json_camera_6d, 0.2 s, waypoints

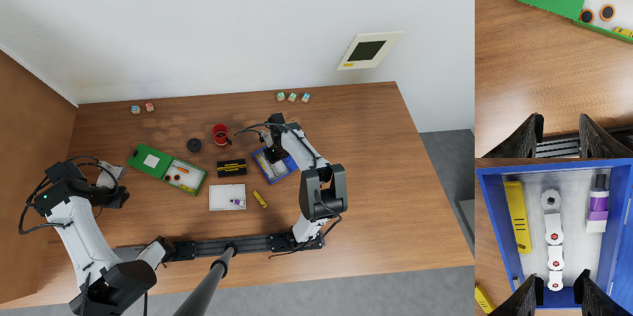R 159 2 868, 0 35 94, 90 -40 15, 37. L -395 128 682, 2 15 99, 99 11 -4, 36. Camera 896, -1 -34 -94
{"right": {"position": [0.159, 0.002, 0.868], "rotation": [-0.426, -0.846, 0.320, 0.905, -0.399, 0.150], "gripper": 0.037}, "left": {"position": [-0.395, 0.128, 0.682], "rotation": [0.117, -0.982, 0.148, 0.993, 0.112, -0.041], "gripper": 0.036}}

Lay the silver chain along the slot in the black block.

{"right": {"position": [0.159, 0.011, 0.875], "rotation": [-0.459, -0.833, 0.309, 0.889, -0.434, 0.149], "gripper": 0.036}, "left": {"position": [-0.394, 0.127, 0.682], "rotation": [0.125, -0.982, 0.143, 0.992, 0.119, -0.048], "gripper": 0.036}}
